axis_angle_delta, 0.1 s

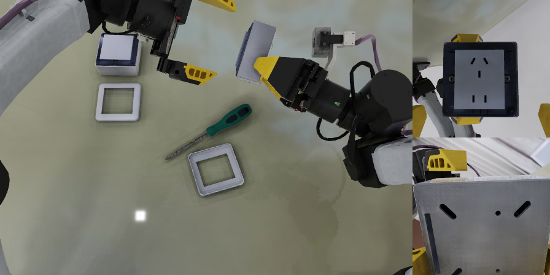R 344 -97 204, 49 87 10, 47 -17 -87, 86. L 372 -27 241, -8 -89 -44, 81 -32 49, 94. Camera -22 4 730, 43 -1 -90, -3 -100 0

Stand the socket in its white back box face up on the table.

right position: 0.0 0.0 -0.3; rotation: -0.26 0.96 0.06 0.7; gripper: 7.1
left position: -0.4 -1.2 -0.3; rotation: 0.09 -0.89 -0.45 1.1; gripper: 9.4
